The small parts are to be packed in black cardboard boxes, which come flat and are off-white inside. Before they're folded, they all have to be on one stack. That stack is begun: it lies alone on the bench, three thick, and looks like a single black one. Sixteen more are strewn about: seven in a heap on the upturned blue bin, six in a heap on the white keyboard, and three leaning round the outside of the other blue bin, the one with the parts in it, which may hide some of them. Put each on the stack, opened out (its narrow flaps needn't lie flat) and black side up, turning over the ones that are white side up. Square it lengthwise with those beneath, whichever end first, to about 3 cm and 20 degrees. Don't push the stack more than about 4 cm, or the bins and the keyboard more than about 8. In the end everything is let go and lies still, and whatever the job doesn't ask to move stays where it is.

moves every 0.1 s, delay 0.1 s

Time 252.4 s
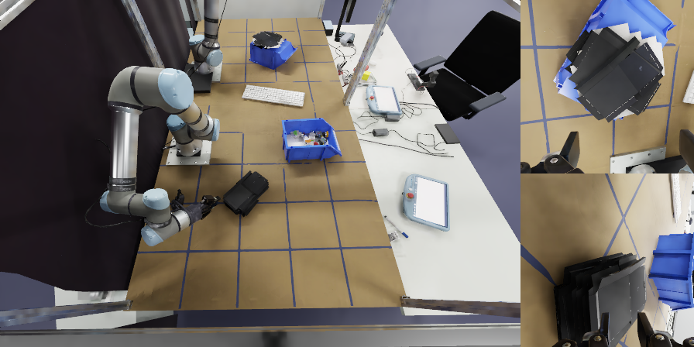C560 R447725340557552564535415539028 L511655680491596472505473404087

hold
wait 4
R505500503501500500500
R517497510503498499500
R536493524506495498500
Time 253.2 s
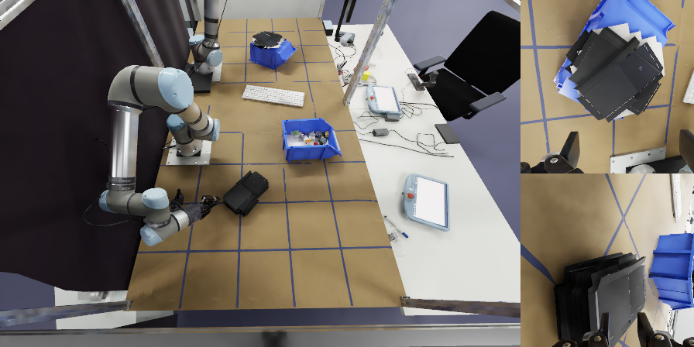C560 R447724340557552563535415539028 L511655680491596472505473404087

R559488541509491497500
R581482562513487496500
R598477584517483495500
R580481571515486496500
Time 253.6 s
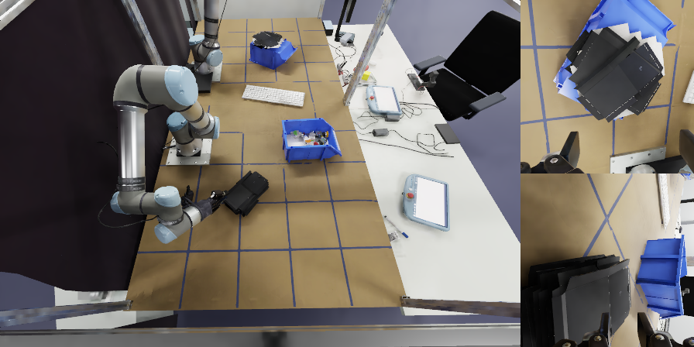C560 R460722348554547570530412536028 L511655680491596472505473404087

R586477589517483497500
R590473608520481499500
R572477590516484500500
R577473613519481502500
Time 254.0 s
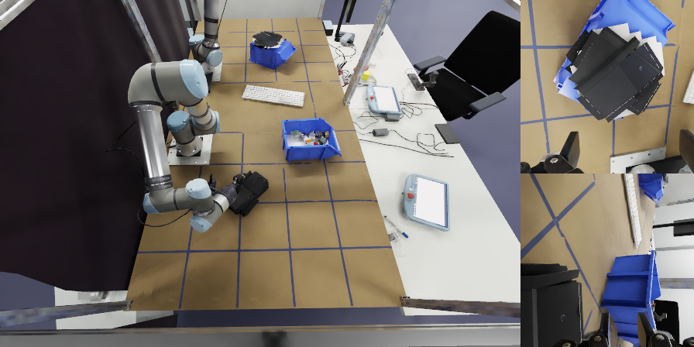C560 R481716369544534583523406526028 L511655680491596472505473404087

R554480586514486502500
R559474611517483504500
R559469636520480506500
R547475614517484506500
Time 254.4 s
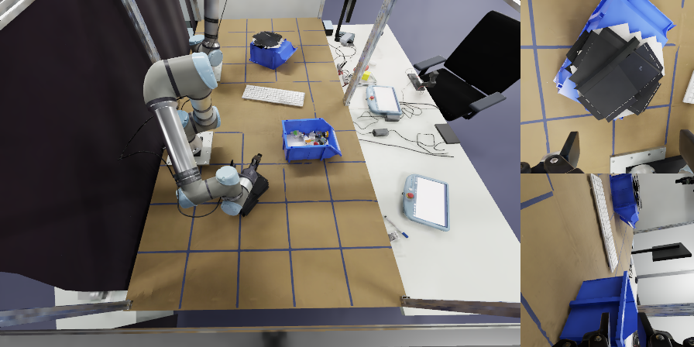C560 R496710394531523592522404517028 L511655680491596472505473404087

R544471637519481509500
R529479602514486507500
R525475625515483511500
R517472644516480514500
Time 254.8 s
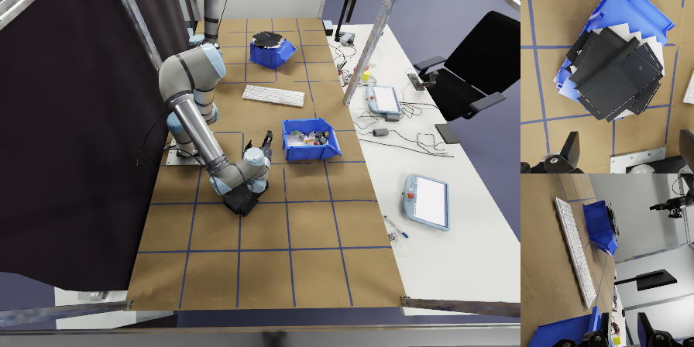C560 R507703424516510598526404506028 L511655680491596472505473404087

R512477619512483512500
R503475634513481515500
R493475641512480517500
R491481612509485514500
